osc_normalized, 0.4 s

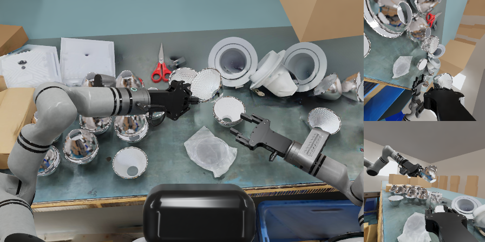R 407 -149 105, 60 80 -7, 80 -59 12, 47. L 405 -22 219, 36 -80 -48, 64 -16 75, 3. Camera -82 12 879, 55 -1 -84, -2 -100 0

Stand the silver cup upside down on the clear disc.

[-0.053, 0.167, 0.241, 0.098, -0.205, 0.095, -0.17, -0.079, 0.126, 0.077, -0.272, -0.009, 0.028, 1.00]
